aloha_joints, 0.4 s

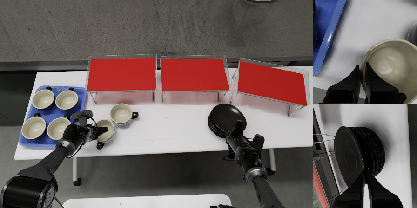R joints -11 73 -31 0 11 92, 307 -352 110, 65 -13 -75, -73 15 -66, 5. L joints -12 96 -49 11 29 -36, 339 238 60, 36 4 -93, 25 -97 6, 7. Camera 1 0 936, 48 -5 -88, -4 -100 3
[-0.207, 1.675, -0.857, 0.186, 0.507, -0.623, 0.07, -0.185, 1.277, -0.549, -0.007, 0.195, 1.614, 0.05]

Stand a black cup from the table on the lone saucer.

[-0.207, 1.674, -0.854, 0.188, 0.501, -0.624, 0.00, -0.186, 1.248, -0.547, -0.036, 0.146, 1.639, 0.00]
